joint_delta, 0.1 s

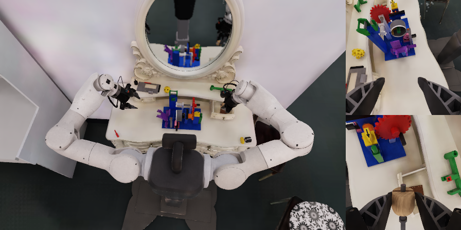R joints 55 -30 -63 -105 56 32 46, 429 -266 203, 22 24 -95, 94 -33 13, 36. L joints -38 -14 36 -99 -39 4 -74, 396 248 244, 7 -54 -84, -97 15 -18, 56. Camera -199 12 1242, 47 2 -88, 6 -100 1

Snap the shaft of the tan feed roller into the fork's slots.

R512493506490496493512464 L488502501486523515496500
